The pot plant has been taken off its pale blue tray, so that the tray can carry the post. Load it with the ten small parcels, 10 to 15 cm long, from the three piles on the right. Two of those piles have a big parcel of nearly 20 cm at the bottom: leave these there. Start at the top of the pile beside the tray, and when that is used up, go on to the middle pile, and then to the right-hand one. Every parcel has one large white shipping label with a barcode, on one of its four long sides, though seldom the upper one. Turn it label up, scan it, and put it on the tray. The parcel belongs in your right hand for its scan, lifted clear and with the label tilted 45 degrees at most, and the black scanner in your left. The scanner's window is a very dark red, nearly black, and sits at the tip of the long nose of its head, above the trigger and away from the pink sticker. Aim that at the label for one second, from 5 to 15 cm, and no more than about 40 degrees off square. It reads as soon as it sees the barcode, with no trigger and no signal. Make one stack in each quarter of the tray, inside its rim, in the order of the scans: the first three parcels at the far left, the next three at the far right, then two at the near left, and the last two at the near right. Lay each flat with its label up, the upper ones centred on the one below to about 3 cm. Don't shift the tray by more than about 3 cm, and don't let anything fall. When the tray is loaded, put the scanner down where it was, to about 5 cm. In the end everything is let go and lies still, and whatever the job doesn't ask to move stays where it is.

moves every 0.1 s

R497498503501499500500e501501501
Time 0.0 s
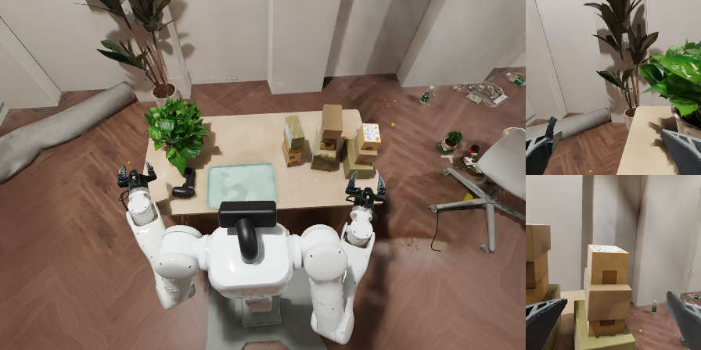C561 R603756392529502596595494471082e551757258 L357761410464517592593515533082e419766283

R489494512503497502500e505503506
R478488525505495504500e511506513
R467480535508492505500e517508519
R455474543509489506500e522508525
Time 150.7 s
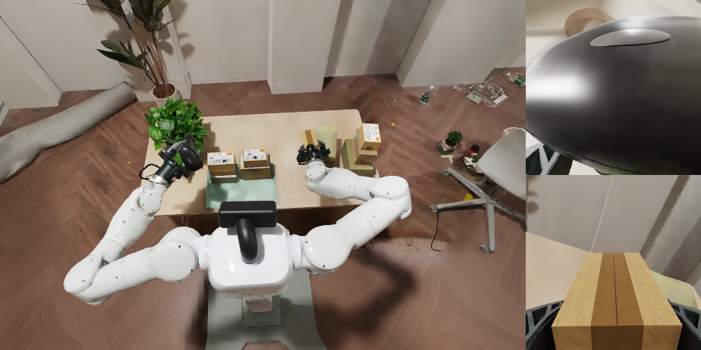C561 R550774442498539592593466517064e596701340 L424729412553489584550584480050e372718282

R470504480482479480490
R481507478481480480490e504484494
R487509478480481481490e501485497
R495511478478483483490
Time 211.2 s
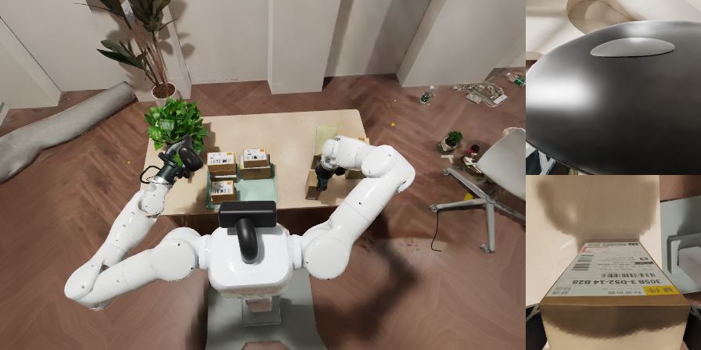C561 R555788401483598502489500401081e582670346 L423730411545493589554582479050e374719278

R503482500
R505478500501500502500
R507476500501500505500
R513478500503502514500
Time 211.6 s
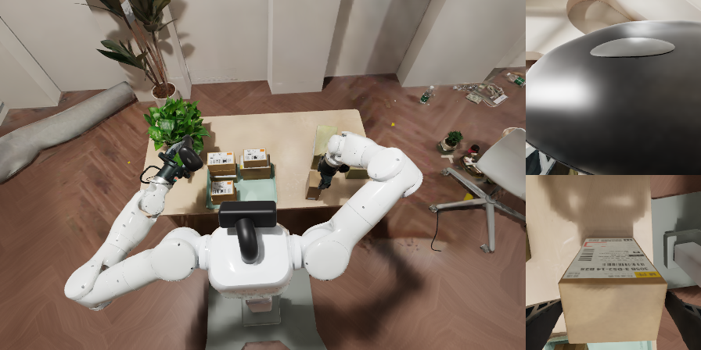C561 R556780400476597502490499401081e586668340 L423730411545493589554582479050e374719278

R517482501505503522500
R524492498507506530500
R526498497510507535500
R526508493511509533500
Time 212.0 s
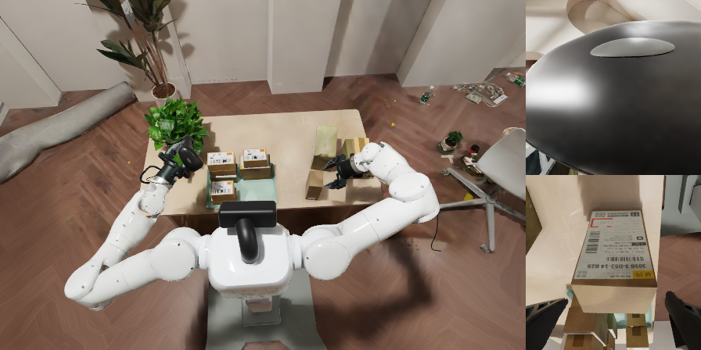C561 R563775399437577514484506401081e599680329 L423730411545493589554582479050e374719278

R524513492511509528500
R517512493508507519500
R513512493505505510500
R505506497502502505500
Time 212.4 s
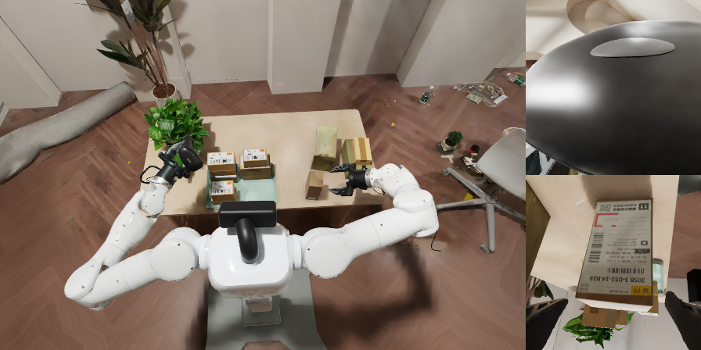C561 R569778397422557527475511404081e604691324 L423730411545493589554582479050e374719278

R503504499
hold
hold
hold
R496503501501502500500
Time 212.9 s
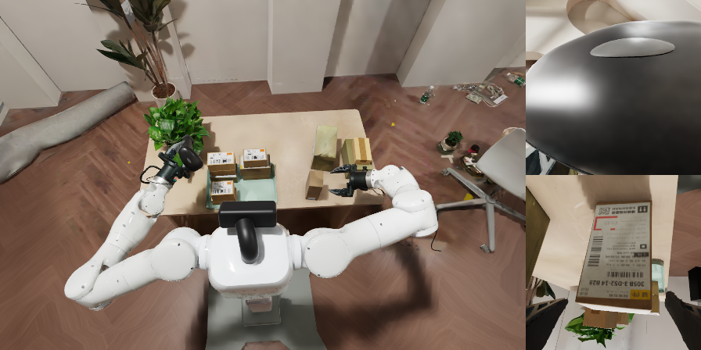C561 R569779398422556528473511404081e604692324 L423730411545493589554582479050e374719278

R492507501501503500500
R490508499
R491507500
R490508500
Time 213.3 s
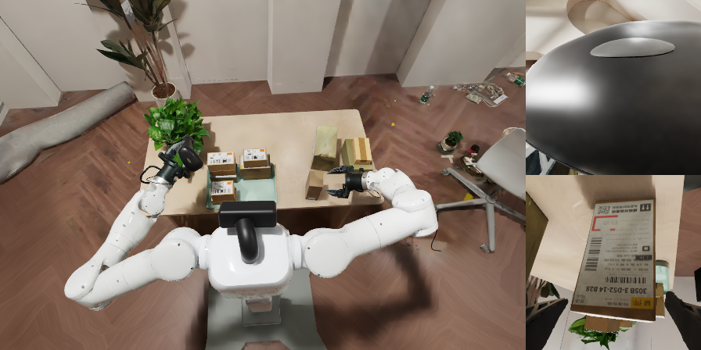C561 R566782398423556531471512405081e604692324 L423730411545493589554582479050e374719278

R489509500
R492506502
R496504504498499500500
R499501504
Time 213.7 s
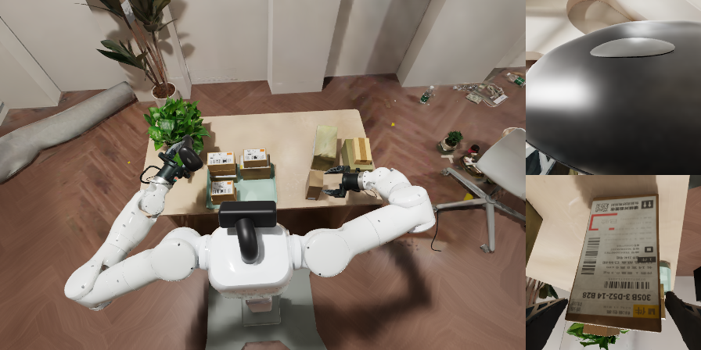C561 R563784399422556529472511405081e603693327 L423730411545493589554582479050e374719278

hold
hold
hold
R500501502
R500501504500499500500
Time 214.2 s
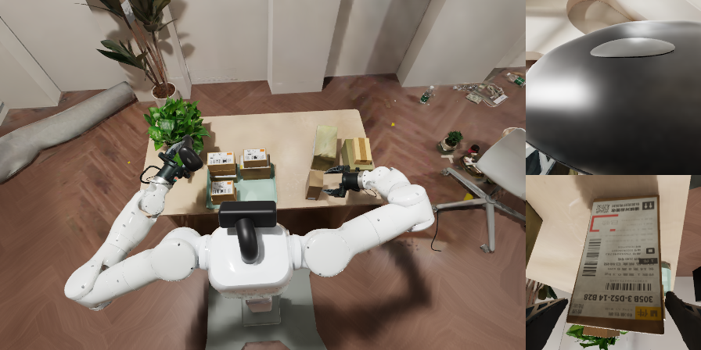C561 R563784400423556529472510405081e603693328 L423730411545493589554582479050e374719278

R497502503499498500500
R496504502499498500500
R495504501498497500500
R494504501498497500500
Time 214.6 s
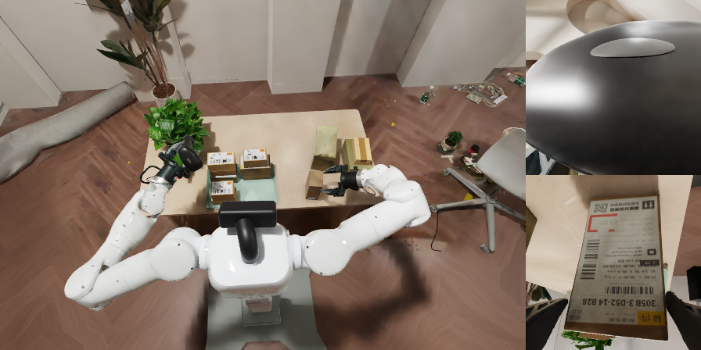C561 R562785400421557525475508403081e601694332 L423730411545493589554582479050e374719278

R494504502498497500500
R494505501497496501500
R494505501498496500500
R495505500498497500500
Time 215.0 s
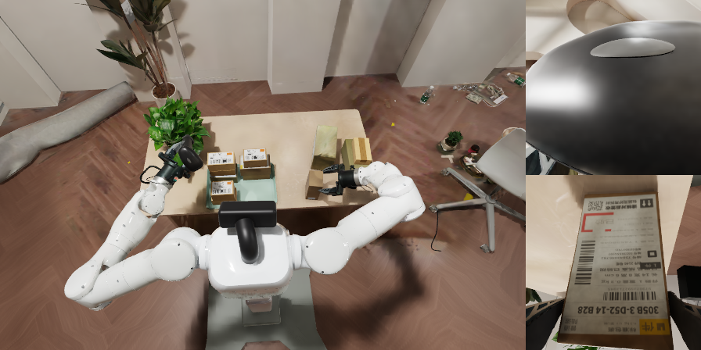C561 R559787401420557519480505402081e598695336 L423730411545493589554582479050e374719278

R497502500
hold
hold
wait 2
R497501501500499500500
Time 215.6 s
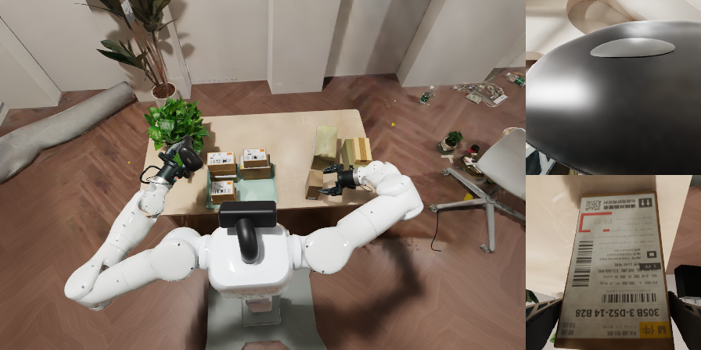C561 R559787401420557518481504402081e598695338 L423730411545493589554582479050e374719278

R495503501499498500500
R491506500498497500500
R488508500497496500500
R489507500498497500500
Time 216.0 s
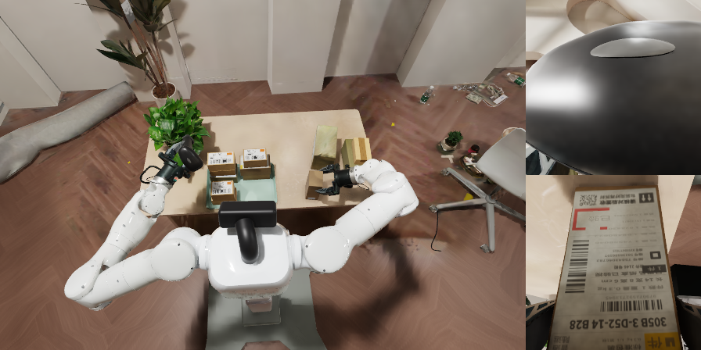C561 R555789401419557513485502401081e595697341 L423730411545493589554582479050e374719278

R492506500498498500500
R497503500499499500460
R499501500500499500460
R500501500500500500460
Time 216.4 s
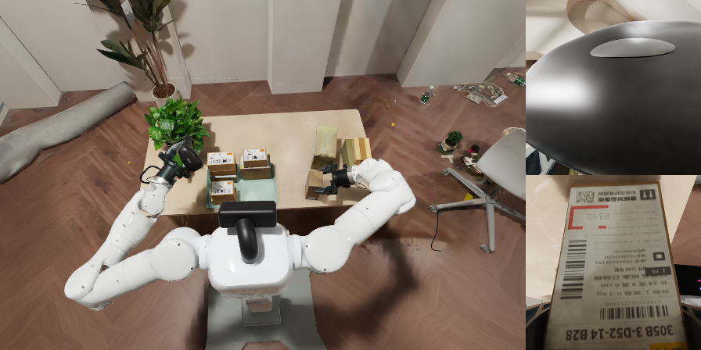C561 R554790401419557511487501401075e594698342 L423730411545493589554582479050e374719278

R500501500500500500460
R500501500500500500460
R500501500499500500460
hold
